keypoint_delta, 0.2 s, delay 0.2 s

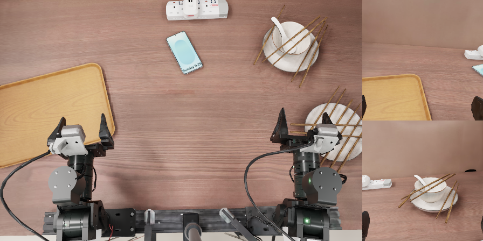R 288 702 232, 8 3 100, 99 6 -8, 96. L -249 720 229, -7 10 99, 100 -4 8, 97. Camera 889, -1 95 30, 100 1 0

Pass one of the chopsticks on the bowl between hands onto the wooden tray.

R489494525522520502501525491 L512489525491526499492536487
